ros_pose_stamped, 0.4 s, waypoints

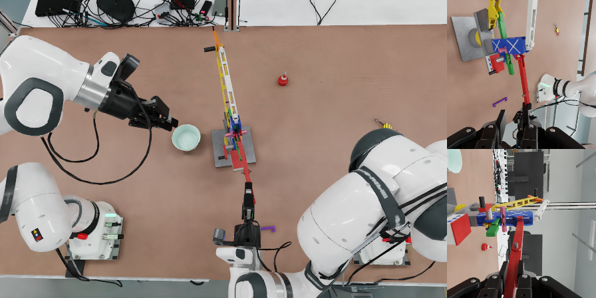R 74 -44 269, 100 -5 -4, 4 1 100, 17. L 196 168 443, -7 -71 -70, 1 -70 71, 25. Camera -124 9 1060, 38 3 -93, 2 -100 -3
right_pose: {position: {x: 0.0742, y: -0.0439, z: 0.2693}, orientation: {x: 0.519, y: 0.499, z: 0.477, w: 0.505}}
right_gripper: {position: 0.0167}
left_pose: {position: {x: 0.1956, y: 0.1678, z: 0.4429}, orientation: {x: 0.921, y: -0.007, z: -0.034, w: 0.388}}
left_gripper: {position: 0.0251}

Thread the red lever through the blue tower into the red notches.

right_pose: {position: {x: 0.0861, y: -0.0417, z: 0.2693}, orientation: {x: 0.519, y: 0.498, z: 0.478, w: 0.505}}
right_gripper: {position: 0.0000}
left_pose: {position: {x: 0.1957, y: 0.1679, z: 0.4428}, orientation: {x: 0.921, y: -0.006, z: -0.035, w: 0.388}}
left_gripper: {position: 0.0253}
